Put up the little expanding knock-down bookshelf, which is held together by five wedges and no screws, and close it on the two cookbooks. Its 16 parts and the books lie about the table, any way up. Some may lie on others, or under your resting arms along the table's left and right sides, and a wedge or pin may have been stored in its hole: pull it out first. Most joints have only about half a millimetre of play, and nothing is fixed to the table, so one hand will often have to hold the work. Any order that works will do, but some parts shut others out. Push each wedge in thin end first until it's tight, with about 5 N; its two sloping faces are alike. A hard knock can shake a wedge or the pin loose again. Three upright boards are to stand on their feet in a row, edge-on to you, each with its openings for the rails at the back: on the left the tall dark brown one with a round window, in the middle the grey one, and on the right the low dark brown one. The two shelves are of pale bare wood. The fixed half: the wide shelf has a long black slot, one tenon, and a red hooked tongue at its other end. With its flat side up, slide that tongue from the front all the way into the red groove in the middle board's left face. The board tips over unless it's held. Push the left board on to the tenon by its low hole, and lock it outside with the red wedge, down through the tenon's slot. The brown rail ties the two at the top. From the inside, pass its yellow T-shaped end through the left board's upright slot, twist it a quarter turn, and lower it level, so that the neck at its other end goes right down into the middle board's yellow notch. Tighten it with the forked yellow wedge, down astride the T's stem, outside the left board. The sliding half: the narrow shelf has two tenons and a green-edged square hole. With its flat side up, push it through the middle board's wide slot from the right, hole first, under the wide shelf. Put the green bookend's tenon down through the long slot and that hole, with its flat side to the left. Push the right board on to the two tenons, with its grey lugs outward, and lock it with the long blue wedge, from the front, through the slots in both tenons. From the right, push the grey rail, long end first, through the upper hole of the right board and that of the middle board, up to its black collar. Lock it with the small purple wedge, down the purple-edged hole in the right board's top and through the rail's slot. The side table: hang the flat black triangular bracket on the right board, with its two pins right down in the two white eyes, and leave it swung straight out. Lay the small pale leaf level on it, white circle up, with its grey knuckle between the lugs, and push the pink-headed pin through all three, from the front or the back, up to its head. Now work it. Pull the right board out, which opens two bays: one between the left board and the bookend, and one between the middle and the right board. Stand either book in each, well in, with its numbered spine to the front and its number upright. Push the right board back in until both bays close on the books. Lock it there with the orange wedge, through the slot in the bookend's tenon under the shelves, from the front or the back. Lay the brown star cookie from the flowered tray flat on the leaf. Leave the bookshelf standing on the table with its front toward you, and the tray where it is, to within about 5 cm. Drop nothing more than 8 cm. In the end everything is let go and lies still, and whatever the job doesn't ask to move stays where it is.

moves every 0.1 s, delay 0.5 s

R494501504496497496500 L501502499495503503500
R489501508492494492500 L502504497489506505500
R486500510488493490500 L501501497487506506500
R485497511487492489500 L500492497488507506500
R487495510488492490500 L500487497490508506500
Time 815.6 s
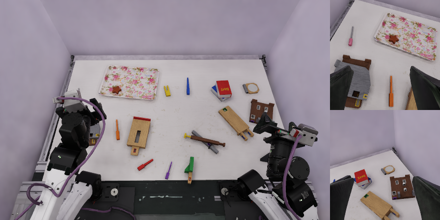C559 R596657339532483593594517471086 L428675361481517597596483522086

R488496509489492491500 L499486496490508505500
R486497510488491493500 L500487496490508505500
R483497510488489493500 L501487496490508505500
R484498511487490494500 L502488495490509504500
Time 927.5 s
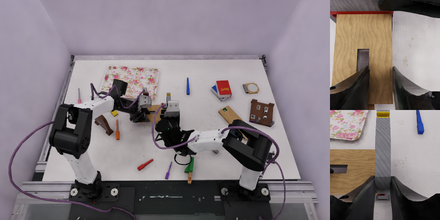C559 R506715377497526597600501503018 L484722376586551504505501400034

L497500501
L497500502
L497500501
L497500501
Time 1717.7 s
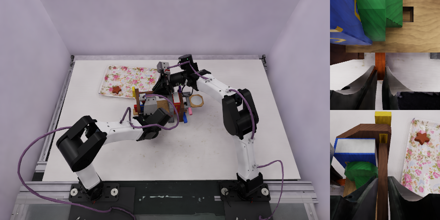C559 R486702397404527489488499599014 L484730372490566575599499514015

R513466504 L507480482504500497500
R516452509506500502500 L507476479505500497500
R519448510506501502500 L492477484505501498500
R522452509504503501500 L476477492505502500500
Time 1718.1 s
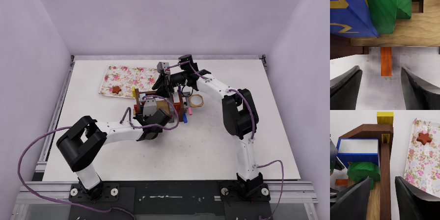C559 R487702396404527487487501599035 L483731370488568572599502514064

R522461506502503499500 L461479498505503501500
R522467506500504497500 L453484500504504504500
R528468511501506497500 L454486502504506504500
R535468516502509497500 L457487504503507503500
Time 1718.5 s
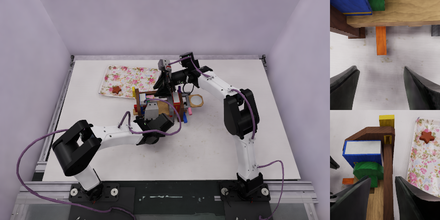C559 R489697396405527486487505599035 L486727362492569572599501511068

R541469521503512498500 L459487506503508502500
R534472519504510498500 L472489507503508501500
R535472519505511498500 L476490511504508501500
R536472519505513497500 L478490515505508500500
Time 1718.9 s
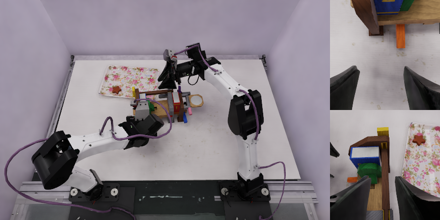C559 R494686398405528489491506599035 L473720360493567574599500510068

R542474520504515496500 L472489519506507500500
R538477519504514496500 L480488517506507499500
R540479518503515496500 L484486521508507499500
R541481518503515495500 L486487525508508499500
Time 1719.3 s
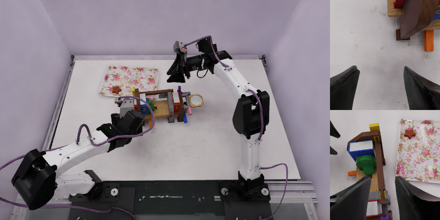C559 R503681403404528496499508600035 L462716360494566575600500508068

R546480518502517495500 L480485530509506499500
R540483516502514495500 L486486527509506499500
R542482515503515495500 L489484530510506499500
R543482513503515495500 L491483534511506499500
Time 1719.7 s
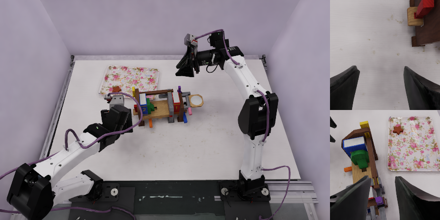C559 R513675407405529506509507599035 L452714363494565576600500507068

R548481512502517495500 L486481541511504499500
R542483511502515496500 L490480537512504499500
R544486510502516496500 L493476542513505499500
R544489510501516496500 L495474546515505499500
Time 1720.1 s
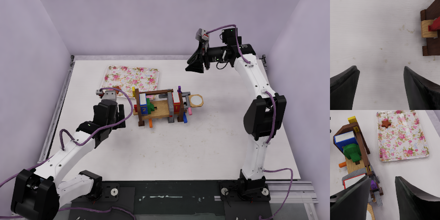C559 R525671411407531518522508597035 L445712368495564577600500507068

R550491510500518495500 L491474552515504500500
R544494510501516495500 L493476545514503500500
R545499507500516495500 L495476546514503500500
R546504504500516496500 L496477549515504500500
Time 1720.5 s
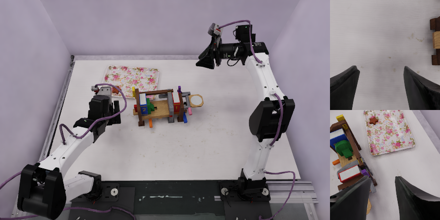C559 R537666414410532530533507594035 L439713374495564576600499507068

R551505504500517496500 L495478555515503501500
R546514504501516496500 L495483559515503501500
R537522505502513496500 L497484562516503501500
R524524504502509496500 L498483557516503501500
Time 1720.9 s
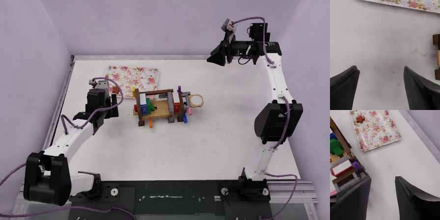C559 R547663415414533540544507589035 L436713382495563577600498508068

R516515507503506495500 L500485557517503501500
R514503511505505495500 L502487557517504501500
R512497510506505495500 L502486553517504501500
R512498509505505495500 L503492547515504501500
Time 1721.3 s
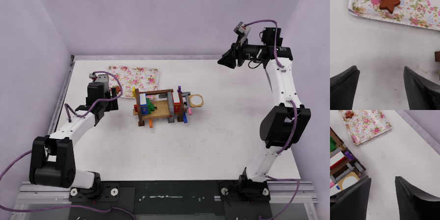C559 R559667414420535549555511583035 L434714392495562578600498508068

R512498509505505496500 L502493540514503501500
R511499508504504496500 L502493537513503501500
R510499506504504496500 L503492534513503501500
R507499504502503497500 L502487529513503501500
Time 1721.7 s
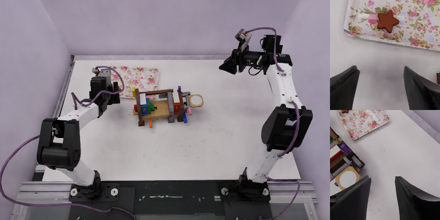C559 R561672413421536550557513581035 L435718404496559580600498507068

R504499502 L502485527513503501500
L502485525512503502500
L503486524512503502500
L503488522511503502500
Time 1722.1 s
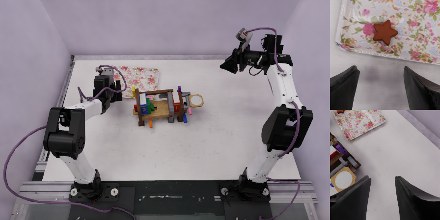C559 R562672414423537553559509580035 L435724410496558581600498506068

L503488521511503501500
L503489521511503501500
L503488520511503501500
L503486519510503501500
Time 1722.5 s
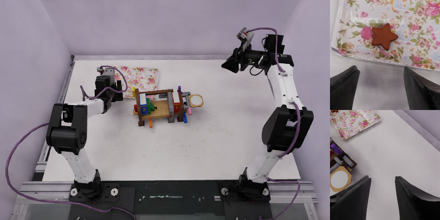C559 R564672415425538555562508578035 L436726413496558582600498506068

L503483518510503501500
L503482518511503501500
L503482518511503501500
L503481518511503501500
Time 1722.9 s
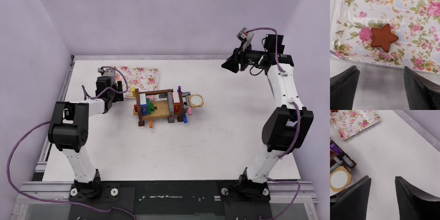C559 R564672415425538555562507578035 L436729414496558582600498506068

L503483516510503501500
L503485513508502501500
L502488510506502501500
L501493506504501500500
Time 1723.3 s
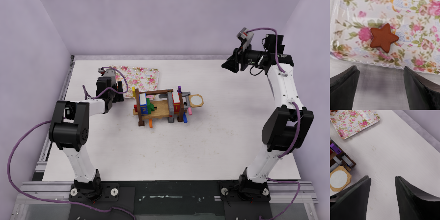C559 R564672415425538555561507579035 L436729414496557582600498506068

L500497503
hold
L500502498
L500502498
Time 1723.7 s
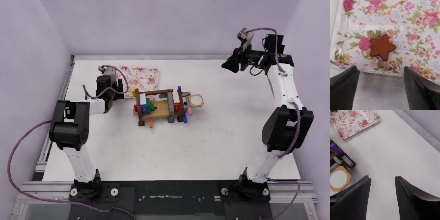C559 R564672415425538555561507579035 L436726418498551586600499503068

L500503498
L500502498
L500502498
L499502498
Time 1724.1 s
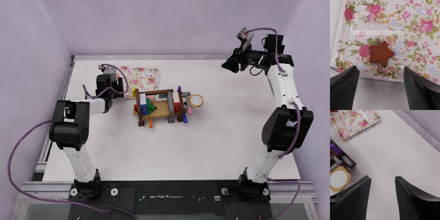C559 R564672415425538555561507579035 L437724419498549587600499502068

L500502498
L500502498
L500502498
L500502498
L500506504
L501510510
L501514515
L501513518
L501506516
L500500515504500499500
L500496515504500499500
L500494514505500499500
L499496513504500499500
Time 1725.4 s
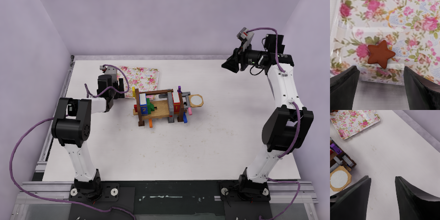C559 R564672415425538555561507579035 L437730421498553585600499502068

L499498512504500499500
L498497511504500500500
L498498512504500500500
L497497513504499500500
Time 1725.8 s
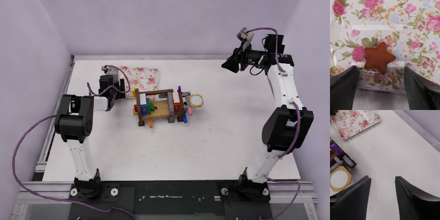C559 R564671415425537555561507579035 L437733423499553585600499502068

L497497512503499500500
L497497509
L497497506
L497497505
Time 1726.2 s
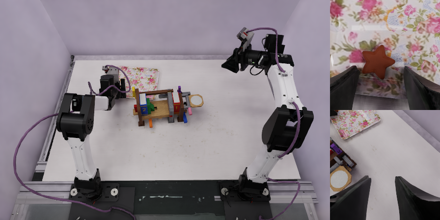C559 R564671415425537555561507579035 L437734424499553585600499502068

L497497505
L497498505
L497498504
L497498503
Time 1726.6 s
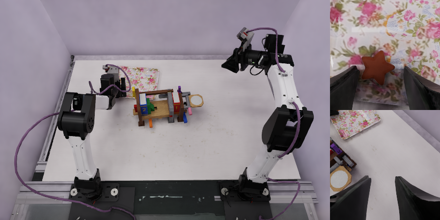C559 R564671415425537555561507579035 L438734426499552585600499502068

L497498502
L497498502
L497498502
L498498501
hold
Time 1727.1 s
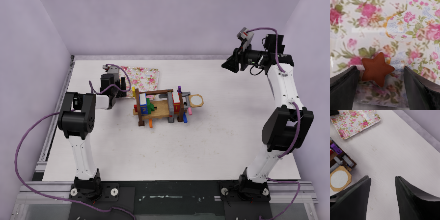C559 R564671415425537555561507579035 L438734427499552586600499502068

hold
hold
L500499500501500500460
L500499500500500500460
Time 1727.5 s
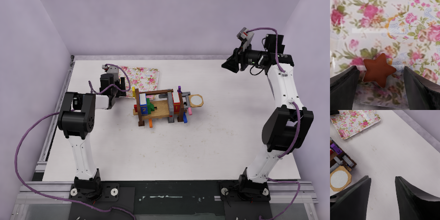C559 R564671415425537555561507579035 L437734427499551586600499502068

L500500500500500500460
L500501499500500500460
L500501499500500500460
L500500499500500500460
